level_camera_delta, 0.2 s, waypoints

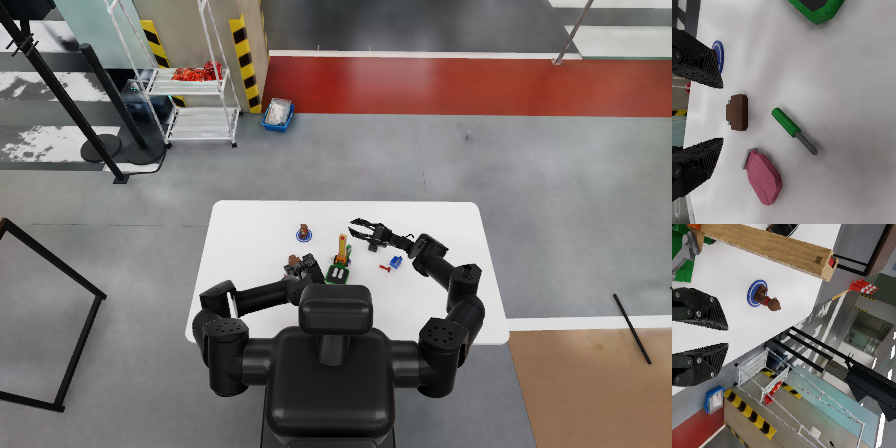R 71 1261 804, -79 32 53, 36 -47 81, 17. L -151 1348 689, -37 72 59, -85 0 -52, 59. Camera 1384, 1 84 54, 100 -1 0

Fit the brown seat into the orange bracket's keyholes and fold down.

R500500500500500500499 L500504501500500500501
